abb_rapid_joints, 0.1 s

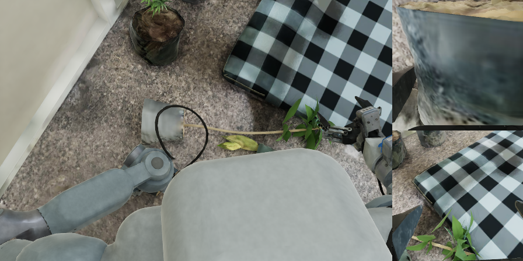R joints -122 50 42 115 34 -1 -7, 294 -323 228, 79 23 -57, 26 -97 -3, 101. L joints 50 -50 43 -100 66 21 68, 216 156 29, 11 9 -99, -67 74 0, 101. Camera 63 49 1371, 18 -3 -98, -14 -99 0
T_ROB_R: MoveAbsJ [-121.9,50.1,42.3,114.8,33.5,-1.1,-6.9], vmax, fine, tool0;
T_ROB_R: g_MoveTo 101.4;
T_ROB_L: MoveAbsJ [50.2,-50.0,43.2,-100.4,66.0,20.6,68.3], vmax, fine, tool0;
T_ROB_L: g_MoveTo 101.1;

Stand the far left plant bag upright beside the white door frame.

T_ROB_L: MoveAbsJ [50.5,-50.8,43.4,-97.8,65.9,20.0,66.9], vmax, fine, tool0;
T_ROB_L: g_MoveTo 97.7;
